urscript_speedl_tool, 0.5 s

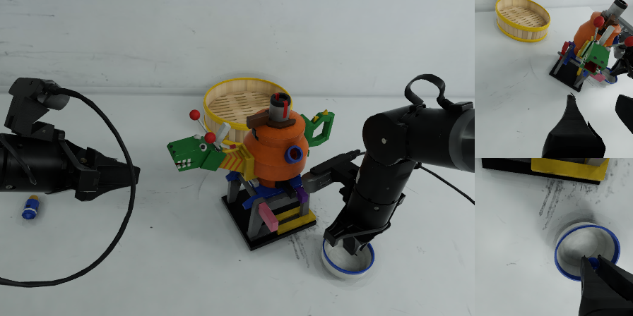R 190 457 307, 0 100 0, 84 0 54, 13. L -144 297 303, 65 57 50, 74 -31 -60, 50. Camera 515, 1 67 74, 100 -1 0

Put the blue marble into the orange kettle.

speedl(in_tool([-0.001, 0.001, 0.000, 0.00, 0.00, 0.00]), a=5) # right
rq_move(235) # right
speedl(in_tool([0.000, 0.000, 0.000, 0.00, 0.00, 0.00]), a=5) # left
rq_move(127) # left
